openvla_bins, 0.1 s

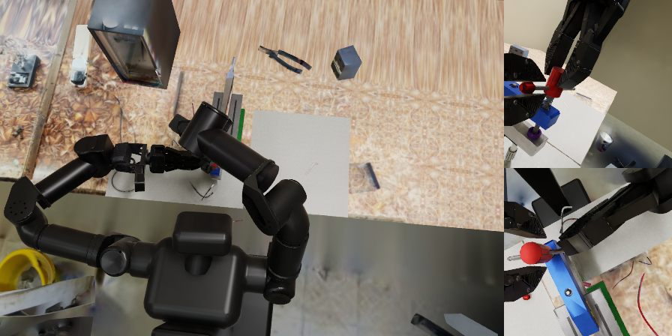R -127 -17 1278, -3 27 96, 55 -80 24, 39. L -174 -23 1299, 98 4 19, -17 69 70, 16. Camera 1445, 0 -28 -96

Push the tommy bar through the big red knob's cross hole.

127 128 126 128 127 128 99 128 128 128 128 128 128 0
